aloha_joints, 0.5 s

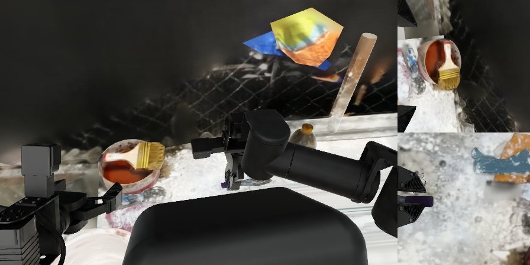R joints -62 -32 71 -102 23 61 88, 480 -87 68, 2 10 -99, 100 9 3, 18. L joints -1 48 20 -153 131 64 82, 373 226 269, 81 -12 -58, -16 -99 -2, 108. Camera 6 19 771, 70 -3 -71, -8 -100 -4
[-0.009, 0.836, 0.353, -2.662, 2.284, 1.112, 1.439, 1.00, -1.078, -0.554, 1.246, -1.787, 0.402, 1.059, 1.534, 0.16]

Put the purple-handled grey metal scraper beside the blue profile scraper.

[-0.009, 0.836, 0.353, -2.662, 2.284, 1.112, 1.439, 1.00, -1.139, -0.358, 1.321, -1.607, 0.341, 1.094, 1.453, 0.00]
